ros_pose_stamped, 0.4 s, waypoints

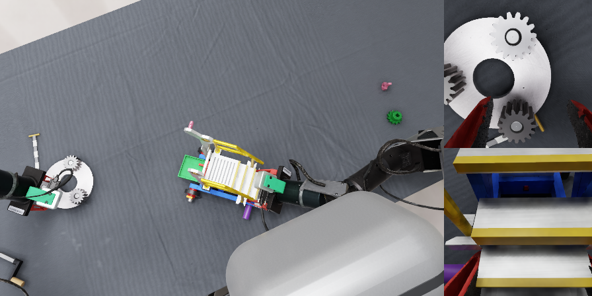R 273 -56 57, 53 58 -62, 73 -69 -1, 72. L 487 431 68, -12 -13 -98, -73 68 0, 59. Camera 217 68 923, 21 -10 -97, -44 -90 0
right_pose: {position: {x: 0.2732, y: -0.0555, z: 0.0568}, orientation: {x: -0.827, y: -0.354, z: -0.399, w: 0.177}}
right_gripper: {position: 0.0715}
left_pose: {position: {x: 0.4870, y: 0.4309, z: 0.0677}, orientation: {x: 0.398, y: -0.913, z: 0.034, w: 0.081}}
left_gripper: {position: 0.0590}

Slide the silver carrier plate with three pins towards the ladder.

right_pose: {position: {x: 0.2657, y: -0.0499, z: 0.0581}, orientation: {x: -0.835, y: -0.325, z: -0.413, w: 0.162}}
right_gripper: {position: 0.0312}
